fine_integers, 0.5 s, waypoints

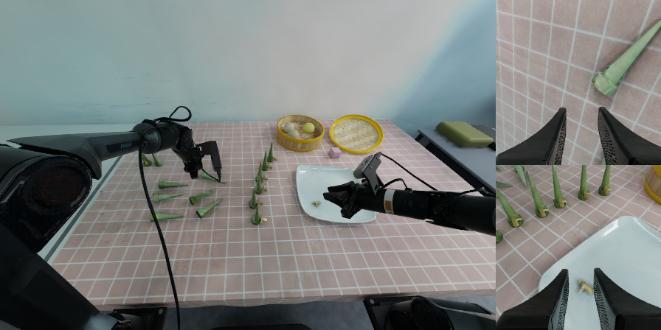R 281 -205 101, 59 54 -60, 67 -74 -1, 23. L 439 219 79, 43 5 -90, -88 -18 -43, 29. Camera 10 49 515, 69 -3 -72, -4 -100 0
28108,-20453,10081,-23807,-9134,-11804,2277,43851,21943,7875,-21523,17653,-4406,2925

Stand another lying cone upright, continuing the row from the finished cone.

28108,-20428,10072,-23816,-9109,-11788,2348,43132,17213,6341,-17410,22159,698,3068
